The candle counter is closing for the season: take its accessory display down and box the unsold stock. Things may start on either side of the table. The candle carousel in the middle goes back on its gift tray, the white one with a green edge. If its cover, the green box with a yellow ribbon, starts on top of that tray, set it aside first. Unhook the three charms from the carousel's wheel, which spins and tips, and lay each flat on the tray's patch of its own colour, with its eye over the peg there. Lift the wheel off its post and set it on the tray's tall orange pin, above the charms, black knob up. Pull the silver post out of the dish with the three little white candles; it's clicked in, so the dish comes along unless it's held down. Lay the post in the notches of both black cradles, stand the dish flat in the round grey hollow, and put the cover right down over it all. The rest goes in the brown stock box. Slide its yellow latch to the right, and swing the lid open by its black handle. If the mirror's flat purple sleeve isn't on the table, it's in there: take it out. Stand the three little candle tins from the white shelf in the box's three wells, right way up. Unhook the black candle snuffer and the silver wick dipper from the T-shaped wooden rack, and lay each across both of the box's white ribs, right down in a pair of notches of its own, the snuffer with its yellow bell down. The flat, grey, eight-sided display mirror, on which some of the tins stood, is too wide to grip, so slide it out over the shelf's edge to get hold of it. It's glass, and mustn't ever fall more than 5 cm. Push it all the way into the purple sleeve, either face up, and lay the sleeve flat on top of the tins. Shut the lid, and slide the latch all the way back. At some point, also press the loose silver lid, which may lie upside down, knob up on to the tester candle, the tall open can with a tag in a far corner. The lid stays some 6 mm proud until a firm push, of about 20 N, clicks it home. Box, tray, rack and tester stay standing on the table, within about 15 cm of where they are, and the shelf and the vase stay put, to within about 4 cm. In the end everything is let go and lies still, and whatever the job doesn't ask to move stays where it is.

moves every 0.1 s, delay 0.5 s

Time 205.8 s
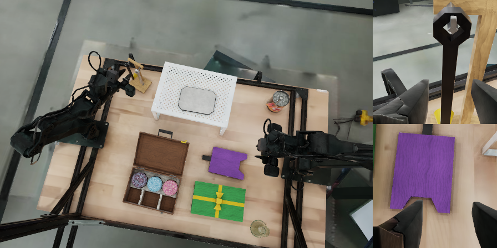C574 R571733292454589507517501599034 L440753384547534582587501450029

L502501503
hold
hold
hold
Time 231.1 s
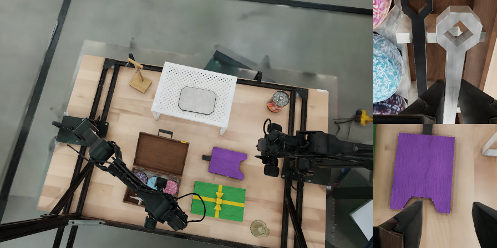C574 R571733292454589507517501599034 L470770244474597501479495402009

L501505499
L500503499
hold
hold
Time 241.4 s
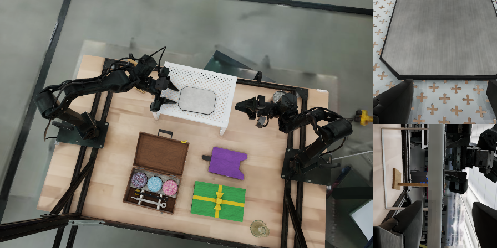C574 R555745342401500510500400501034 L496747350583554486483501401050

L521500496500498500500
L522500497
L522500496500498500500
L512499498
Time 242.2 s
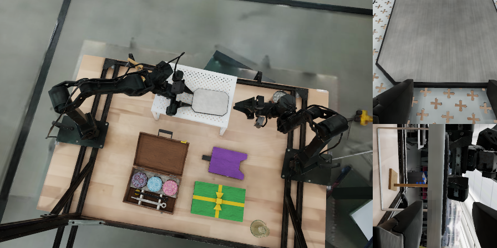C574 R554745342401500510501400501034 L513747347584553489487501401050

L506500499
L506501499
L506500499
L506500499500499500500
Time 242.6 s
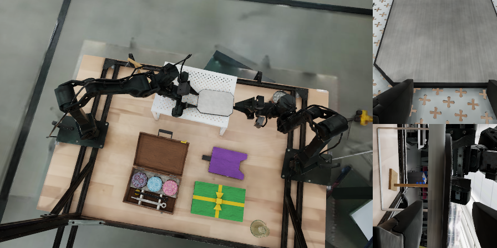C574 R554745342401500510501400501034 L518747346584553490488501401050

L505501499
L505501499
L505501499
L504500500
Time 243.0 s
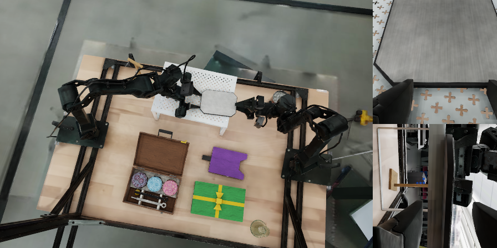C574 R554745342401500510501400501034 L520747345584553491488501401050

hold
hold
hold
hold
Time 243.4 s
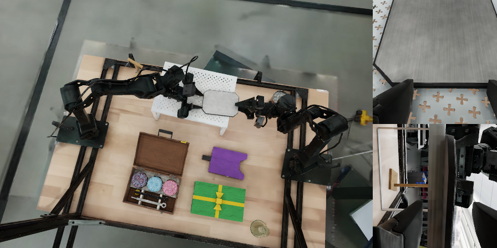C574 R554745342401500510501400501034 L522747345584553492489501401050

R500499501 L495488494500499502492
R500499503 L491475488501500505492
R500499503 L490472487501501505495
R500499501500500500467 L497478480501501506500
R500500500500500500467 L503483472502501509500
R500500500500500500479 L505483467502502511500
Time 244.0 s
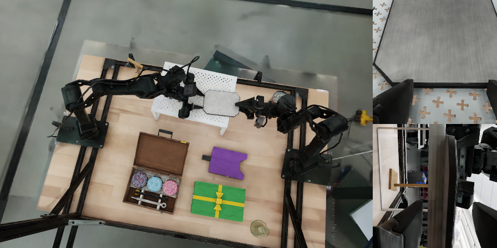C574 R554745342401500510500400501034 L522746344583555492490500401048

L504486467502502511500
L504488466502502510500
L503489465501501509500
L503491465501501509500
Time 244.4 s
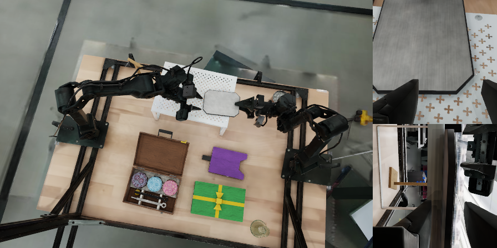C574 R554745343401500511500400501005 L520736336577563492488501401043

L503493464501501509500
L503494464502502509500
L503504466501501509500
L504513468501501509500
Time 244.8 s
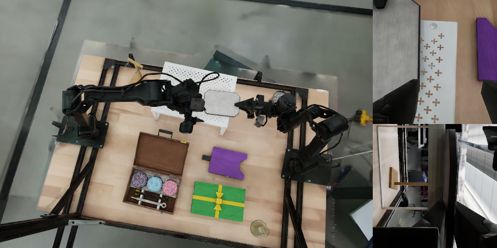C574 R554745343401500511500400501005 L522732322567574492485502401043

L504517471502501509500
L504523478502501507500
L505529483501501506500
L505533486501501506500
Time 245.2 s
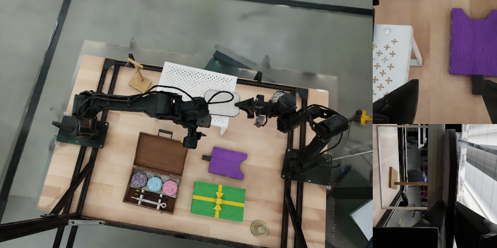C574 R554745343401500511500400501005 L523730309558581492483502401043

L505533489501501506500
L505534491500501505500
L505534494500501504500
R500495500 L505535494501501504500
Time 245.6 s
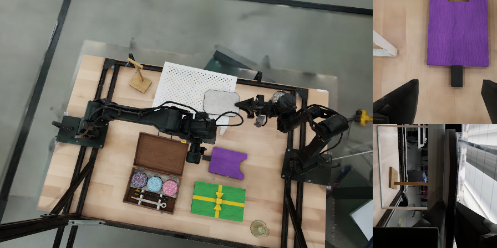C574 R554745343401500511500400501005 L525739299548588493482502402043

R500490500 L505535494501501504500
R500489500 L504532495500501503500
R500493500 L503520498
R500495500 L503516498500500502500
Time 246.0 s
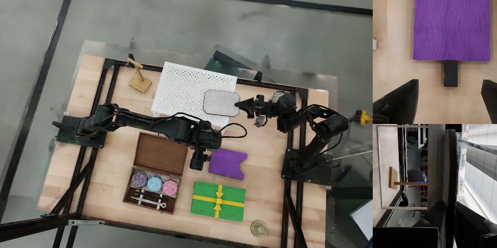C574 R554745343401500511500400501005 L526753295540591493480502402043

R500494500 L502516497
R500494500 L503516497500500501500
R500495500 L502513497500500501500
R499496500 L502509497
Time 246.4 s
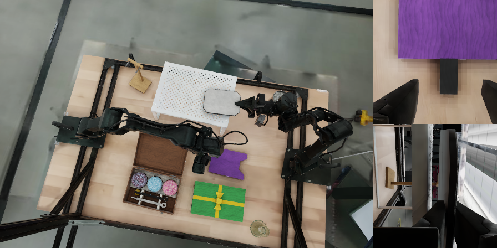C574 R554742343401500511500400501005 L527767293535593494479501402043

R500497500 L501507499500500501500
R500498500 L501506499
R500498500 L501505498
R500499500 L501504498
